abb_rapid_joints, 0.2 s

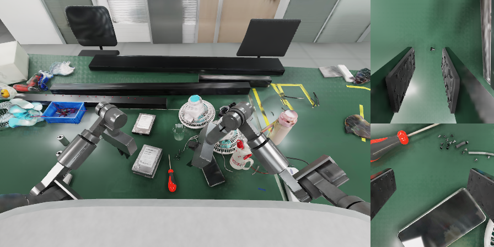R joints 141 -89 -130 -77 45 97 -28, 448 -34 111, 11 35 -93, 96 -27 1, 74. L joints -112 -92 124 -90 -11 109 -6, 493 293 47, -1 1 -100, -50 -86 0, 26. Torso joints 303. Base. Head 0 52. Camera 59 2 821, 63 0 -77, 1 -100 1
T_ROB_R: MoveAbsJ [141.4,-88.8,-130.0,-77.3,44.9,96.8,-27.6], vmax, fine, tool0;
T_ROB_R: g_MoveTo 73.8;
T_ROB_L: MoveAbsJ [-111.6,-91.5,124.4,-90.1,-11.2,109.2,-6.2], vmax, fine, tool0;
T_ROB_L: g_MoveTo 25.6;
Set_torso [302.7];
Set_base [0.0,0.0,0.0];
Set_head [0.0,52.0];

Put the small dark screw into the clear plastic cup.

T_ROB_R: g_MoveTo 72.1;
T_ROB_L: MoveAbsJ [-111.2,-91.6,124.5,-89.1,-11.0,107.6,-6.2], vmax, fine, tool0;
T_ROB_L: g_MoveTo 26.0;
